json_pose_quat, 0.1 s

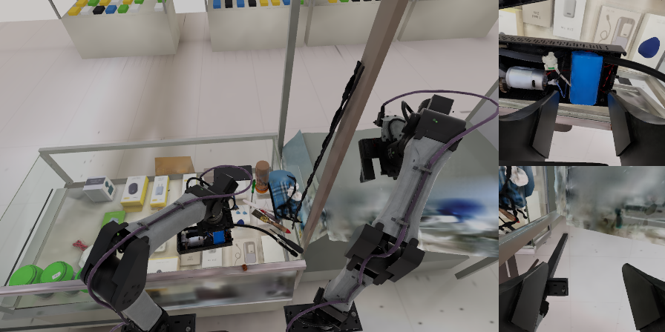R 273 -398 302, 47 2 -88, 2 -100 -1, 87. L 269 63 67, 32 6 -94, 18 -98 -1, 58. Camera -118 -30 861, 63 -3 -77, -8 -100 -2
{"right": {"position": [0.273, -0.398, 0.302], "rotation": [0.007, -0.971, -0.006, -0.240], "gripper": 0.087}, "left": {"position": [0.269, 0.063, 0.067], "rotation": [0.018, -0.982, -0.087, -0.167], "gripper": 0.058}}

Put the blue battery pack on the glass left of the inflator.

{"left": {"position": [0.271, 0.063, 0.055], "rotation": [0.011, -0.984, -0.058, -0.168], "gripper": 0.057}}
